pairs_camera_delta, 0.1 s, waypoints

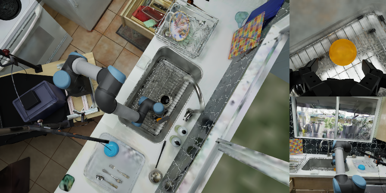R 135 170 1452, 13 31 94, -88 48 -4, 85. Camera 1576, 0 -9 -100

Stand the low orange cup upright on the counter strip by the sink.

position x=-1 y=+2 z=+3 rotation rx=-0.3 ry=+0.3 rz=-0.2 grip=+1
